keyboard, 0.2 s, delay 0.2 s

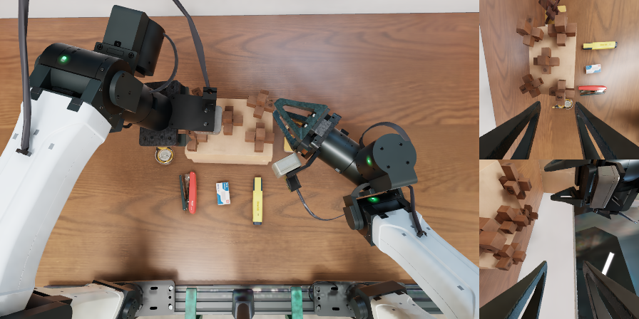R 67 452 203, -79 -1 62, -6 -99 -9, 52. L -104 488 191, 30 94 14, -3 16 -99, 51. Camera 705, -1 97 25, 100 1 0

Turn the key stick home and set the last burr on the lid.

L> a8 r6 s12 q7 l1 z9
